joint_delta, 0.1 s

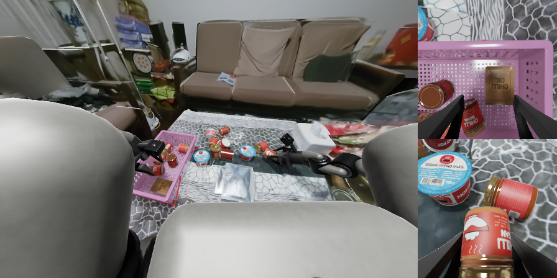R joints -24 92 -58 -118 51 -11 -15, 429 -251 42, 58 57 -58, 70 -72 -1, 48. L joints -52 107 -65 -131 14 -12 -62, 305 256 143, -11 -41 -91, -97 25 0, 55. Torso joints 240. Base. Camera 67 55 516, 71 1 -70, 0 -100 -2

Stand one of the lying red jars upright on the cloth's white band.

R461538502458436541490456 L500500500500500500500501 B500500500
